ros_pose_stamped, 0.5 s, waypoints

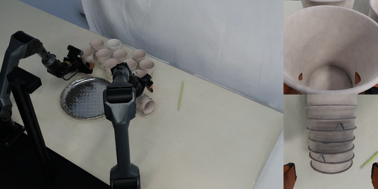R 389 -117 99, 40 -16 -90, 88 -22 42, 91. L 505 273 23, 89 -2 -46, -3 -100 0, 57. Camera -496 -666 1215, 59 36 -72, 53 -85 0
right_pose: {position: {x: 0.3889, y: -0.1169, z: 0.0990}, orientation: {x: 0.773, y: 0.596, z: 0.112, w: 0.187}}
right_gripper: {position: 0.0915}
left_pose: {position: {x: 0.5053, y: 0.2728, z: 0.0227}, orientation: {x: 0.856, y: -0.014, z: 0.517, w: 0.006}}
left_gripper: {position: 0.0567}

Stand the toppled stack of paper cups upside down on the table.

right_pose: {position: {x: 0.4016, y: -0.1167, z: 0.0667}, orientation: {x: 0.764, y: 0.585, z: 0.071, w: 0.264}}
right_gripper: {position: 0.0923}
left_pose: {position: {x: 0.4807, y: 0.2741, z: 0.0300}, orientation: {x: 0.857, y: -0.009, z: 0.515, w: 0.006}}
left_gripper: {position: 0.0825}
